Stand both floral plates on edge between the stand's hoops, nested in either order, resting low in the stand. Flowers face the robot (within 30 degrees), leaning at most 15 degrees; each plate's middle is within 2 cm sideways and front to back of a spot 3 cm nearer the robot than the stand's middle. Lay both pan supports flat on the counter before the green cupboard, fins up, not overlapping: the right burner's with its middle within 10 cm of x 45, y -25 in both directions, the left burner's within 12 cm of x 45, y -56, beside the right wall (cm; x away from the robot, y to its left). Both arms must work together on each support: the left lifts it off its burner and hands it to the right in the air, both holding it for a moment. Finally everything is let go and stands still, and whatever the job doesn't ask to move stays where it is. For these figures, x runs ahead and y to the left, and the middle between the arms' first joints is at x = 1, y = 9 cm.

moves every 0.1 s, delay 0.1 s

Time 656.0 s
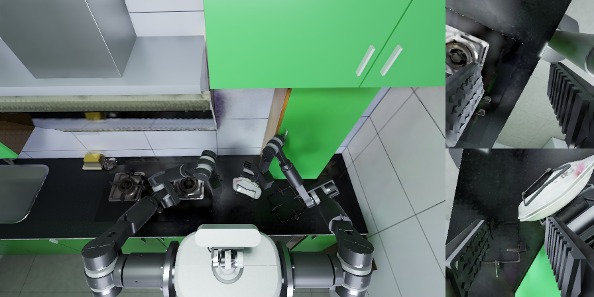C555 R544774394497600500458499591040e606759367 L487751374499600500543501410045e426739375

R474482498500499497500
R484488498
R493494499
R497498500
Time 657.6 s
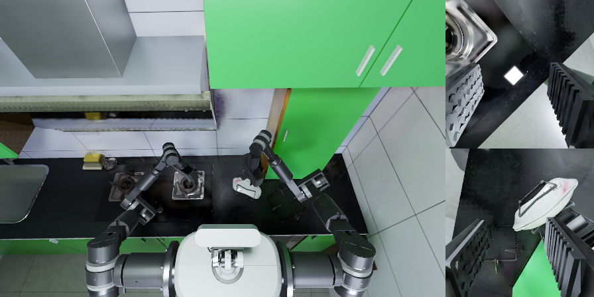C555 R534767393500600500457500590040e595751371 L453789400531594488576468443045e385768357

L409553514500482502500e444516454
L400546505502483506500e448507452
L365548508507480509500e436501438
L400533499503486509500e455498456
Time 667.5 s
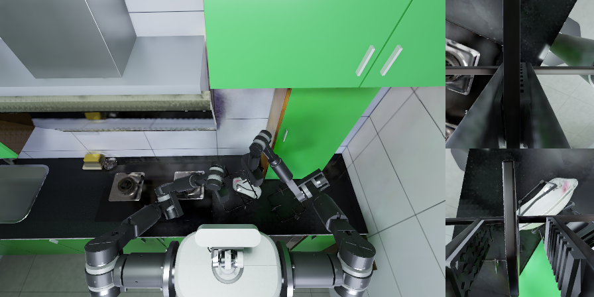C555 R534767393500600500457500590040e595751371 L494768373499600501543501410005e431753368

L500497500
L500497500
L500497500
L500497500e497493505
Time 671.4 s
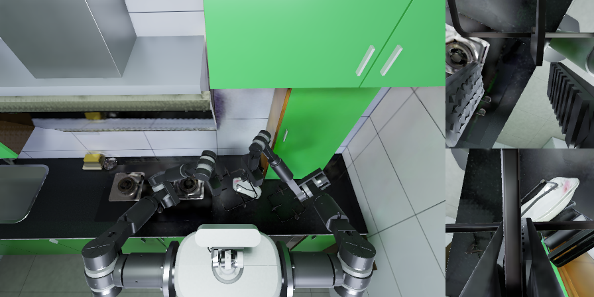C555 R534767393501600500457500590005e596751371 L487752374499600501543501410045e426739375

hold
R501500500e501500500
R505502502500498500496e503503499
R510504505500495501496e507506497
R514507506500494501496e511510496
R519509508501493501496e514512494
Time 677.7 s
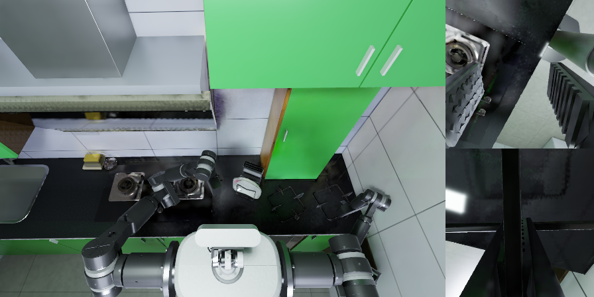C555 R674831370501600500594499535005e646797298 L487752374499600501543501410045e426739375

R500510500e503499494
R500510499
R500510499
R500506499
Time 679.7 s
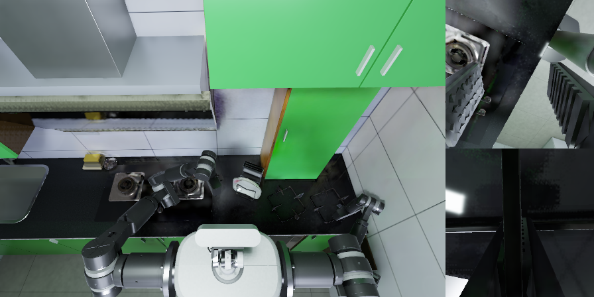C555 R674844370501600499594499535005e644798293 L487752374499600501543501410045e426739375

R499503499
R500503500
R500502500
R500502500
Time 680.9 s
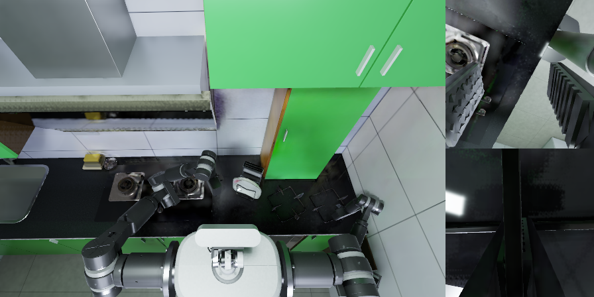C555 R674846371500600501593500536005e645798292 L487752374499600501543501410045e426739375

R500501500500500500535
R500500500500500500535
R500500499500500500523
hold
hold
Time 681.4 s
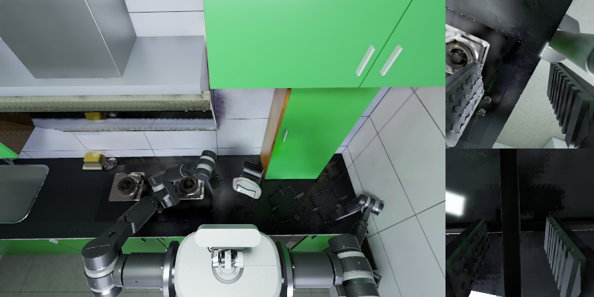C555 R674846371500600501593499536040e645798292 L487752374499600501543501410045e426739375

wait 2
R499496500
R500491500
R500479502
R500469503
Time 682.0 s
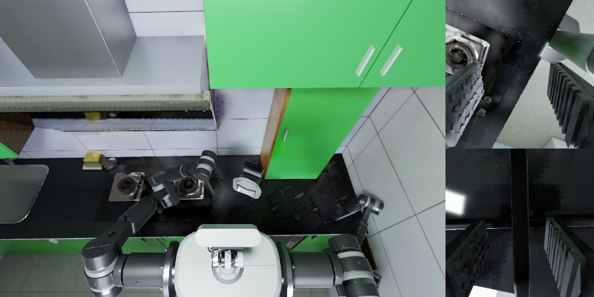C555 R673844370500600500593500536040e646798293 L487752374499600501543501410045e426739375

R499460508
R499454513
R498458517
R497465519
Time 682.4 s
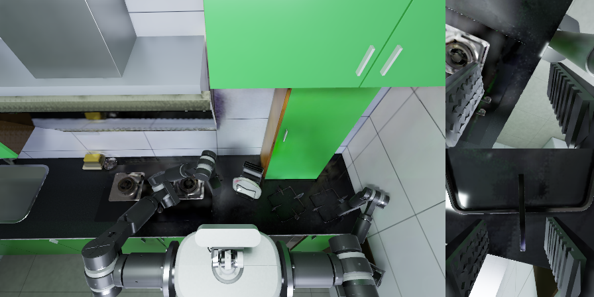C555 R672828373500600499594500535040e650795299 L487752374499600501543501410045e426739375

R497477515
R498485510
R499493504e507495503
R500497502e506497500
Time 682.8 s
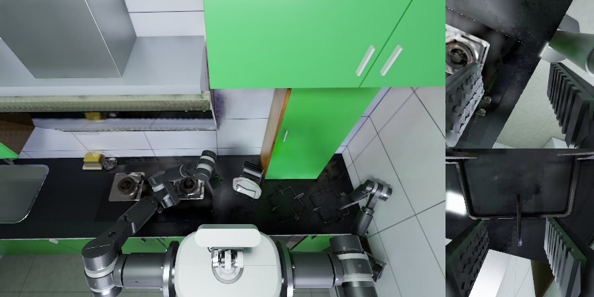C555 R671820378500600500594500535040e652793306 L487752374499600501543501410045e426739375

hold
hold
hold
hold
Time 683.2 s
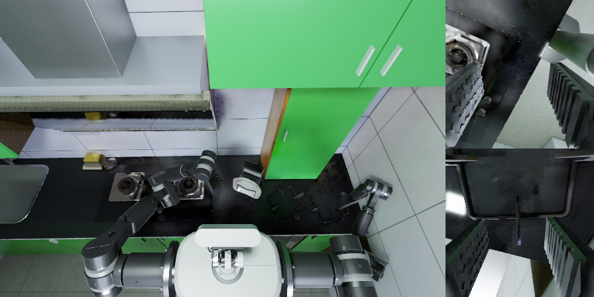C555 R671819378501600500594499535040e653792306 L487752374499600501543501410045e426739375

hold
hold
hold
hold
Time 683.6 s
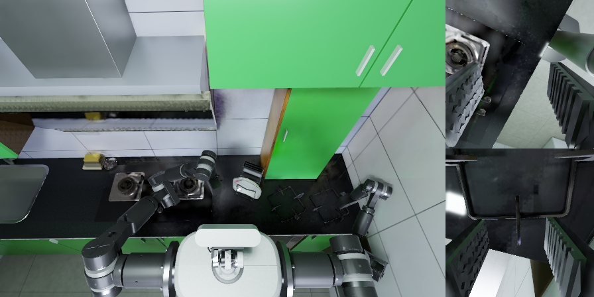C555 R671819378501600500594499535040e653792306 L487752374499600501543501410045e426739375

hold
hold
hold
hold
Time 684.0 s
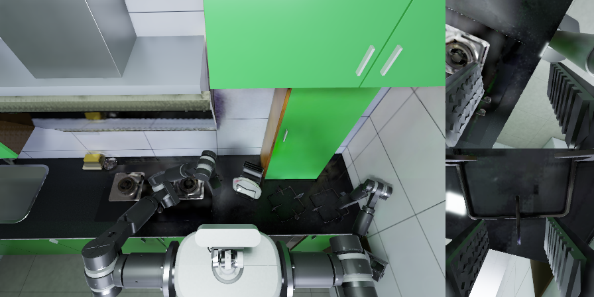C555 R671819378501600500594499535040e653792306 L487752374499600501543501410045e426739375

hold
hold
hold
hold
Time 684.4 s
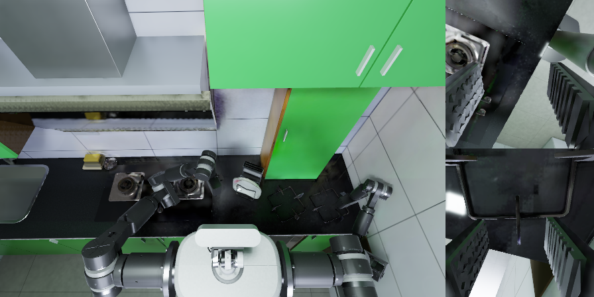C555 R671819378501600500594499535040e653792306 L487752374499600501543501410045e426739375

done
